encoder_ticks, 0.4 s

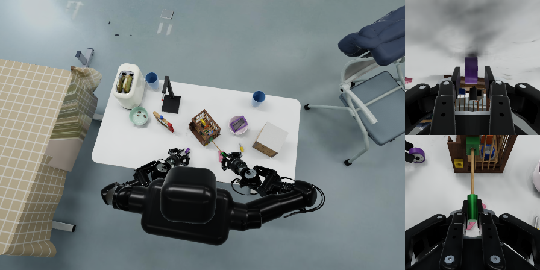R joints 51 -54 -12 118 69 -4 21, 296 -142 102, 48 51 -71, 73 -69 0, 14. L joints 0 16 -38 -108 -41 33 -29, 298 82 33, 61 -36 -71, 50 87 -1, 33. Camera 10 -71 1444, 28 5 -96, 14 -99 -1
2633,1436,1914,3392,2838,2006,2284,14,2051,2233,1611,824,1583,2427,1712,33

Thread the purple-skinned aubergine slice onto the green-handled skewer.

2633,1436,1914,3392,2838,2006,2284,0,2050,2229,1616,830,1591,2421,1712,25
